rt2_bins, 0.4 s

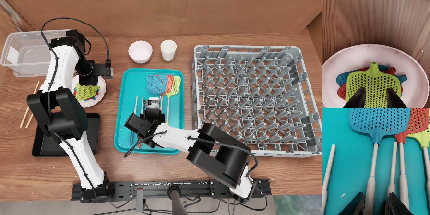R 325 65 28, 72 -7 -69, -5 -100 5, 23. L 449 325 87, 2 1 -100, -98 -17 -2, 23. Camera 70 35 793, 33 0 -94, -2 -100 -1

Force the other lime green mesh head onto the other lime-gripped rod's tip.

0 128 128 129 128 128 128 191 128 128 128 128 128 128 196
